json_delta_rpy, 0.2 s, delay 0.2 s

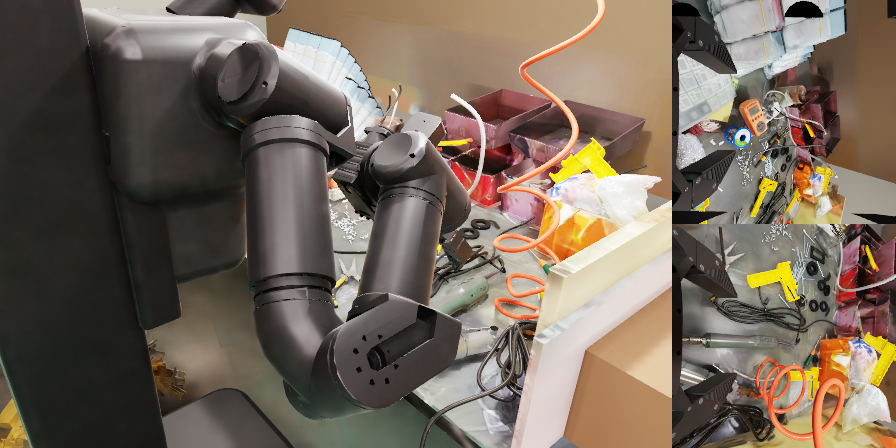R 273 -233 127, 58 7 -81, 14 -99 1, 108. L 299 408 224, 74 -39 -55, -44 -90 4, 108. Camera -332 -764 602, 54 70 -47, 79 -61 0

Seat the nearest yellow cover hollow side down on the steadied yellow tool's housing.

{"left": {"position": {"x": 23.0, "y": -51.4, "z": -9.0}, "rotation": {"roll": -1.1, "pitch": -0.1, "yaw": -5.5}}}
